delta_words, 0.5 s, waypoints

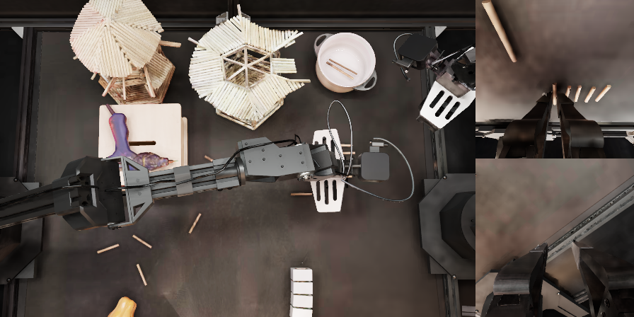R 365 764 220, 2 100 -2, 64 1 77, 25. L 216 854 103, 53 85 0, 0 0 100, 3. Camera 871, 1 99 16, 100 -1 0

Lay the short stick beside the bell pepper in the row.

R right 0 tipaway 0 open 1 L right 3 up 9 near 1 tipright 1 close 3
